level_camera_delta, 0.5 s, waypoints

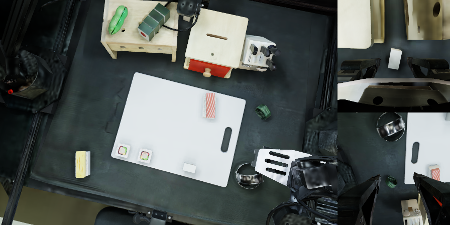R 234 536 -38, 0 100 1, -96 0 26, 52. L 64 687 426, -3 99 -16, -98 0 20, 52. Camera 721, 0 99 14, 100 0 0

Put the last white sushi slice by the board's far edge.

R500500501500500500501 L497504500500500501501
